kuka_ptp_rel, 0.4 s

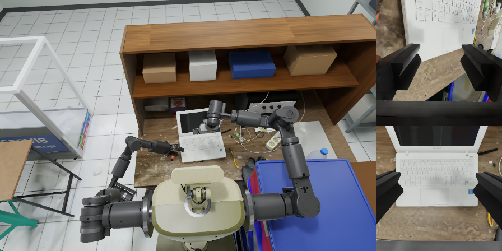R joints 17 94 -6 -71 85 81 73, 490 -88 258, 42 2 -91, 7 -100 1, 75. L joints -110 -89 119 -99 -49 82 -44, 449 74 101, 8 -76 -64, 7 -64 77, 48. Camera -192 29 1349, 56 -1 -83, -5 -100 -2

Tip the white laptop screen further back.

R: PTP_REL {A1 0.11, A2 -0.08, A3 0.13, A4 -0.15, A5 0.35, A6 0.14, A7 0.08}
R: GRIP(77.6)
L: PTP_REL {A1 0.00, A2 0.00, A3 0.00, A4 -0.02, A5 0.00, A6 0.02, A7 -0.05}
L: GRIP(49.6)
